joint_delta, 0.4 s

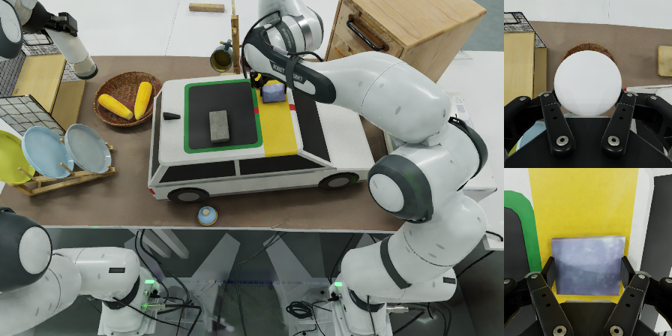R joints -7 11 37 -93 -7 101 26, 537 -90 247, 1 -2 -100, 12 -99 2, 71. L joints 0 -22 8 -111 -3 123 8, 557 472 450, 57 3 -82, 5 -100 0, 62. Camera -130 -46 979, 48 2 -88, 1 -100 -2

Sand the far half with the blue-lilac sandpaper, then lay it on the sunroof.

R566679480733418419515460 L500500500500500500500460
